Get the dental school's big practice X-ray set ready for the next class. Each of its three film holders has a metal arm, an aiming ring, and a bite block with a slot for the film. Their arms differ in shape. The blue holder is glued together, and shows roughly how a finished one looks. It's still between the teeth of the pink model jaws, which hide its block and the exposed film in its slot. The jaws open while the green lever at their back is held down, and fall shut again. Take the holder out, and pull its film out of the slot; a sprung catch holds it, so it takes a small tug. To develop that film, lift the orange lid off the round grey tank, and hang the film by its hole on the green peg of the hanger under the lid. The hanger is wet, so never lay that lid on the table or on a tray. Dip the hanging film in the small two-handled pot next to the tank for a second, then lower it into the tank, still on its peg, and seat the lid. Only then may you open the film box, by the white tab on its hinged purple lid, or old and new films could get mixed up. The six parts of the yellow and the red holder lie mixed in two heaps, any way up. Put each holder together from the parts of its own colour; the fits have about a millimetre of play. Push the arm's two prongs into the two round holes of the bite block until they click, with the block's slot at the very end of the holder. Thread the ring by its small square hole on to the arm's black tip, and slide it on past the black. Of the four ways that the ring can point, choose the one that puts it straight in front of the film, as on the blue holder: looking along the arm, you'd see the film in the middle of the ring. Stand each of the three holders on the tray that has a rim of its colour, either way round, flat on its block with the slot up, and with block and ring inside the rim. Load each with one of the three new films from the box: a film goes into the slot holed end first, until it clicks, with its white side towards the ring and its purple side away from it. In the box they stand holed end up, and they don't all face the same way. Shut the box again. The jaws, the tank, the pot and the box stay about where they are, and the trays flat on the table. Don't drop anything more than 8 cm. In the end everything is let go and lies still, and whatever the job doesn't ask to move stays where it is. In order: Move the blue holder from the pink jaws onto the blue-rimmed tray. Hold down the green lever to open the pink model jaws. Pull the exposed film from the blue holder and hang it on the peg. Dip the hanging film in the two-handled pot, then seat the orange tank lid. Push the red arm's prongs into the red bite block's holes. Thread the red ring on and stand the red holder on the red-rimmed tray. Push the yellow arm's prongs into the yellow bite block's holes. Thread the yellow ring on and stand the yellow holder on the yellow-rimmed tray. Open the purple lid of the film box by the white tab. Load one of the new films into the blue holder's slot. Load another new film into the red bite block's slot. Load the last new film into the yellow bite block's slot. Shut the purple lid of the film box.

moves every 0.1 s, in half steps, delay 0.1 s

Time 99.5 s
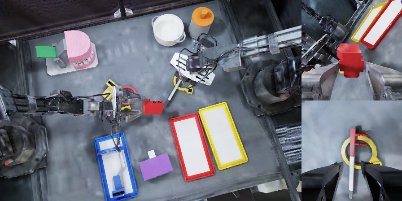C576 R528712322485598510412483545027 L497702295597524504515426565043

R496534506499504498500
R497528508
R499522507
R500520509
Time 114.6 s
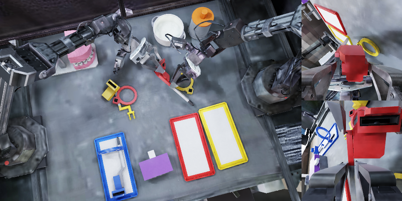C576 R515703313432552449494426433009 L511699325570546445492429430057

L494500507
L478490519
L464480527
R502498504499504498492 L456474549503492501500
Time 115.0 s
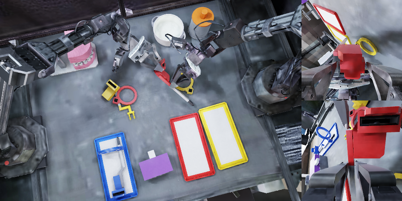C576 R515703313432552449494426433009 L509698328570546446492429430057

R502496510496510495492 L455476565503486501500
R504496509495510494492 L466480560503484501500
R515490517494516487492 L476478564502476499500
R528488527491520480492 L485472568503468497500
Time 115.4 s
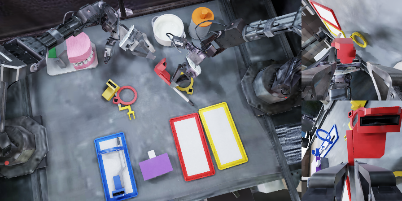C576 R516702314431553451487424436009 L502695339575547454499431428057

R525488526494518483492 L492474554501472497500
R526496537496522482492 L501470550497468495500
R527502545496526478492 L514464549494462492500
R526510556494534477492 L524460548493456490500
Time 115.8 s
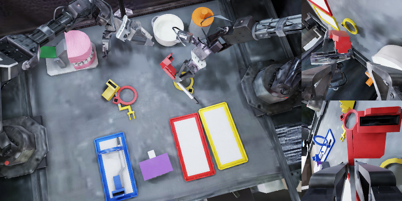C576 R521700319432559457469424443009 L502690350584545470511432428057

R519516561494536478492 L530458546491454489500
R515522552494532483492 L534460540490456487469
R514526540496526486492 L536462534488456488469
R508518523497516493492 L534466531486458489481
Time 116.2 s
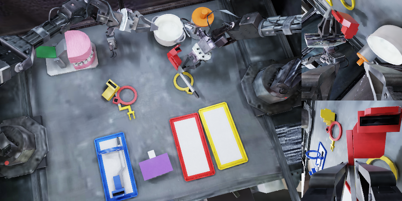C576 R524703328431565468452426454009 L506683360592538494526428436029

R505512511497508495492 L532470531486458489500
R503508505 L524474533485456491500
R504508505 L518478534483456492500
R503506505 L511480533483456492500
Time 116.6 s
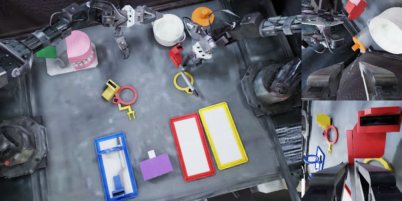C576 R524703328431565469450426456009 L509678368593534516537422450027

R503506505 L508486532483458492500
R502506504 L502490532483458492500
R501504502 L496496530481458493500
L492498526480458496500
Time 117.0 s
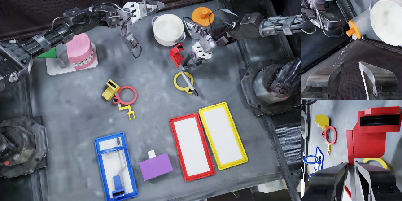C576 R524704329431566470449426456009 L508676375587532537545417467027

L487500524479458497500
L484506518479460498500
L484506514483466497500
L486510509486472498500
